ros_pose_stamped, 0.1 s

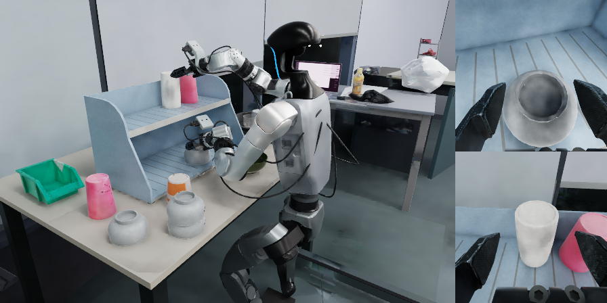R 455 -26 336, 95 2 -30, 3 -100 0, 83. L 377 -3 84, 85 -28 -45, -31 -95 -1, 74. Camera -343 922 528, 49 -78 -37, -85 -53 0
right_pose: {position: {x: 0.4547, y: -0.0258, z: 0.3364}, orientation: {x: -0.807, y: -0.012, z: -0.590, w: 0.007}}
right_gripper: {position: 0.0833}
left_pose: {position: {x: 0.3769, y: -0.0031, z: 0.0837}, orientation: {x: 0.839, y: -0.139, z: 0.520, w: 0.078}}
left_gripper: {position: 0.0740}

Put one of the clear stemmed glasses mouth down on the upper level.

right_pose: {position: {x: 0.4549, y: -0.0482, z: 0.3435}, orientation: {x: -0.816, y: 0.013, z: -0.578, w: -0.004}}
right_gripper: {position: 0.0760}
left_pose: {position: {x: 0.3649, y: -0.0016, z: 0.0963}, orientation: {x: 0.839, y: -0.139, z: 0.520, w: 0.082}}
left_gripper: {position: 0.0737}
